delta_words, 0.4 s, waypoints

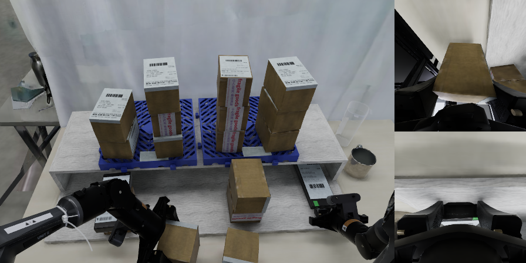R 400 799 448, -5 66 75, -100 -1 -5, 50. L -62 676 293, 52 85 -9, 21 -2 98, 85. Camera 828, 0 71 71, 100 0 0

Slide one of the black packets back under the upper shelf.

R left 2 up 4 away 55 tipaway 8 close 1 L left 3 down 21 near 2 tipnear 2 tipleft 2 close 25
